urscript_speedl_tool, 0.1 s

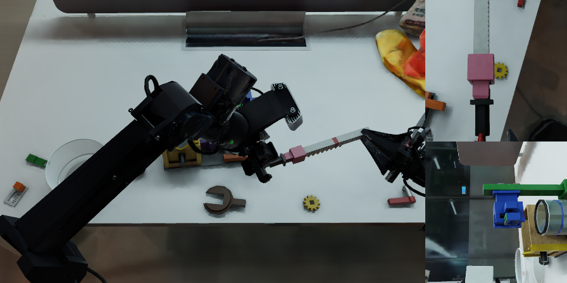R 291 617 379, -74 7 67, 5 100 -4, 14. L 94 566 329, 64 75 18, 32 -5 -95, 40. Camera 852, 0 86 51, 100 0 0

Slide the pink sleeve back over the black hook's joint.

speedl(in_tool([0.000, 0.000, 0.000, 0.00, 0.00, 0.00]), a=5) # right
rq_move(255) # right
speedl(in_tool([-0.014, -0.005, 0.050, 0.01, 0.06, -0.04]), a=5) # left
rq_move(136) # left
